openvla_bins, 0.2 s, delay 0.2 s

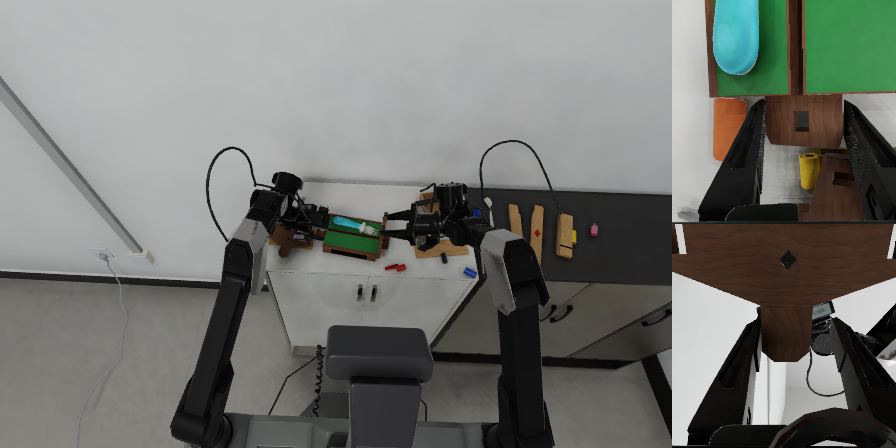R 130 4 982, -92 3 38, -20 82 -54, 44. L -39 18 1079, 63 30 72, -21 95 -21, 44. Camera 927, 0 -56 -83

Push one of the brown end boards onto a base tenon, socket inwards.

138 128 121 146 141 110 108 128 128 128 128 128 128 0
